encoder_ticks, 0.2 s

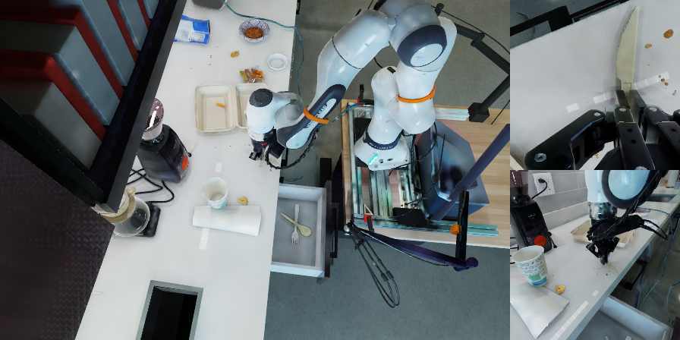R joints 29 4 -15 -143 2 148 34, 455 116 13, 0 0 -100, 39 92 0, 10. Camera 407 732 1114, 5 -45 -89, -100 -9 -1
2379,2098,1879,417,2074,3732,2440,10

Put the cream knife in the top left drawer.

2381,2076,1878,416,2063,3711,2450,0
